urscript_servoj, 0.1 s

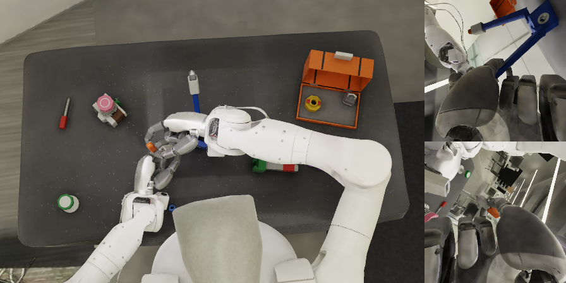R joints 97 -28 -15 97 -36 0 -1, 381 149 277, -49 74 -47, -87 -44 22, 14, tips -45 -86 192, -42 -104 191, -23 -77 97, -4 -81 91, 15 -88 82. L joints 3 -42 49 103 -75 -37 12, 417 98 124, 51 -86 -9, 86 51 -2, 15, tips -41 85 194, -40 108 193, -21 75 100, -1 76 94, 18 83 84. Camera 75 26 1538, 24 -2 -97, -10 -100 0
servoj([1.6998, -0.4970, -0.2672, 1.6862, -0.6240, -0.0016, -0.0233]) # right
rq_move(218) # right
set_thumb([-0.045, -0.086, 0.192]) # right
set_index([-0.042, -0.104, 0.191]) # right
set_middle([-0.023, -0.077, 0.097]) # right
set_ring([-0.004, -0.081, 0.091]) # right
set_little([0.015, -0.088, 0.082]) # right
servoj([0.0589, -0.7266, 0.8470, 1.7904, -1.3094, -0.6506, 0.2135]) # left
rq_move(217) # left
set_thumb([-0.041, 0.085, 0.194]) # left
set_index([-0.040, 0.108, 0.193]) # left
set_middle([-0.021, 0.075, 0.100]) # left
set_ring([-0.001, 0.076, 0.094]) # left
set_little([0.018, 0.083, 0.084]) # left

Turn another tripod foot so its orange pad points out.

servoj([1.7241, -0.4860, -0.2888, 1.6911, -0.6886, -0.0131, -0.0325]) # right
rq_move(255) # right
rq_move(255) # left
